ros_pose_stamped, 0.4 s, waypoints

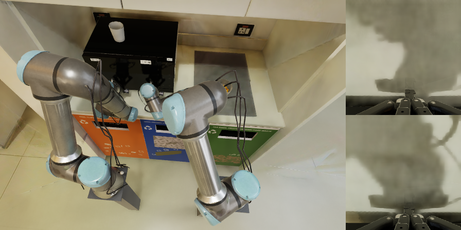R 575 147 21, 59 1 -81, -2 100 0, 1. L 571 360 23, 59 1 -81, -2 100 0, 0. Camera -187 -8 991, 53 2 -85, 8 -100 3
right_pose: {position: {x: 0.5746, y: 0.1471, z: 0.0213}, orientation: {x: -0.009, y: 0.951, z: 0.002, w: 0.308}}
right_gripper: {position: 0.0006}
left_pose: {position: {x: 0.5715, y: 0.3605, z: 0.0232}, orientation: {x: -0.009, y: 0.951, z: 0.004, w: 0.310}}
left_gripper: {position: 0.0004}

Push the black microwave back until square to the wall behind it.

right_pose: {position: {x: 0.5328, y: 0.1432, z: 0.0567}, orientation: {x: -0.009, y: 0.951, z: 0.002, w: 0.308}}
right_gripper: {position: 0.0400}
left_pose: {position: {x: 0.5291, y: 0.3636, z: 0.0585}, orientation: {x: -0.009, y: 0.951, z: 0.004, w: 0.309}}
left_gripper: {position: 0.0400}
